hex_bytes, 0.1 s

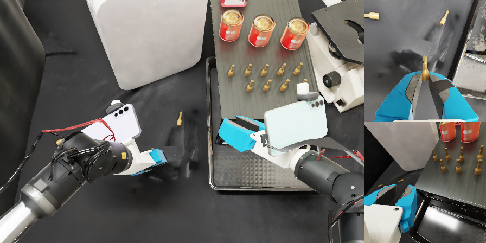R 122 668 286, -49 56 67, 87 37 33, 26. L -48 773 225, 31 92 25, 87 -38 31, 11. Camera 886, 1 92 40, 100 -2 0

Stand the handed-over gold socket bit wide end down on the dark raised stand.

7AF7AA80E84D7E5823CE78018068007FE7FFA95FFF
